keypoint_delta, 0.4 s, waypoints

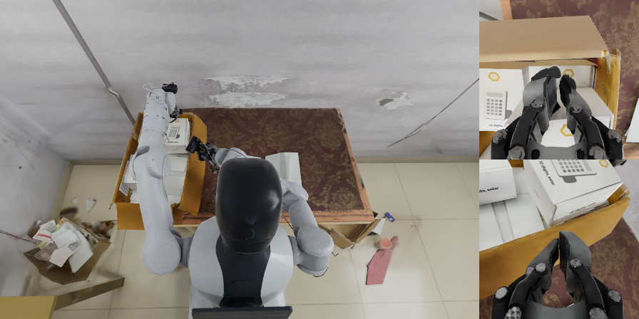R -179 979 576, -72 46 52, 46 -25 85, 0. L -304 1002 796, 2 89 45, 100 0 -3, 0. Camera 1267, 2 88 47, 100 -2 0

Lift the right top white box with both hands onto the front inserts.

R471508500500501501500500501 L499499500498500501498500501
